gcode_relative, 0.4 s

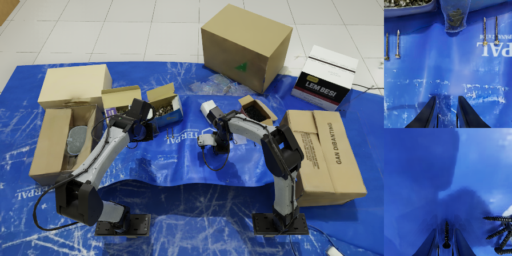R 302 -74 30, -6 17 -98, 100 4 -5, 14. L 309 234 173, 43 4 -90, 8 -100 0, 18. Camera -185 32 988, 54 0 -84, 0 -100 -1

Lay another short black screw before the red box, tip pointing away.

T1 G91 G1 X0.0 Y-0.7 Z-2.6 A-0.3 B0.2 C-0.2 S14.7
T2 G91 G1 X0.0 Y0.0 Z0.0 A0.0 B0.0 C0.0 S18.4
